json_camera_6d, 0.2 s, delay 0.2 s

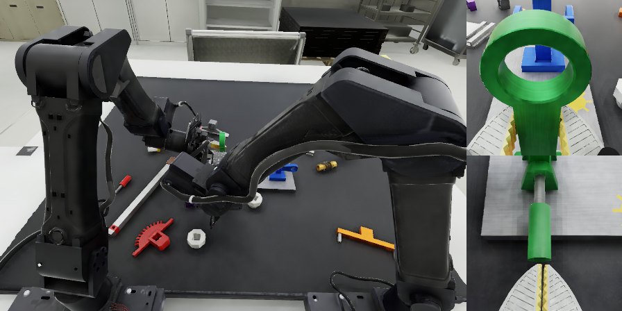R -31 89 627, 0 7 100, 100 3 0, 0. L -32 -12 670, 96 21 20, 0 67 -74, 22. Camera 522, 4 -76 -65
{"right": {"position": [-0.031, 0.089, 0.627], "rotation": [0.031, -0.997, 0.068, 1.000, 0.031, -0.001], "gripper": 0.000}, "left": {"position": [-0.032, -0.012, 0.670], "rotation": [0.292, -0.711, -0.640, 0.004, 0.670, -0.743], "gripper": 0.022}}

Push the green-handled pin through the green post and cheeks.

{"right": {"position": [-0.031, 0.087, 0.627], "rotation": [0.038, -0.998, 0.060, 0.999, 0.037, -0.007], "gripper": 0.000}, "left": {"position": [-0.032, -0.013, 0.673], "rotation": [0.289, -0.721, -0.630, -0.002, 0.658, -0.753], "gripper": 0.020}}
